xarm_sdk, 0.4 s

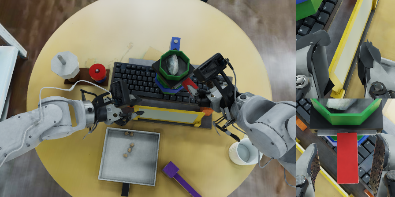R 485 -73 316, 55 60 -57, 73 -68 0, 49. L 419 83 209, 37 -83 -42, -92 -40 -4, 23. Camera 221 22 918, 31 5 -95, 16 -99 0
right.set_servo_cartesian([484.5, -72.8, 315.6, -179.7, -55.0, 47.0])
right.set_gripper_position(346)
left.set_servo_cartesian([418.9, 83.1, 209.2, -174.5, -65.0, -71.6])
left.set_gripper_position(165)

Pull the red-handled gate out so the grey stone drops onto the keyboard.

right.set_servo_cartesian([485.2, -73.6, 314.9, -179.9, -54.8, 47.0])
right.set_gripper_position(354)
left.set_servo_cartesian([392.3, 134.5, 210.4, -171.8, -68.5, -58.5])
left.set_gripper_position(169)
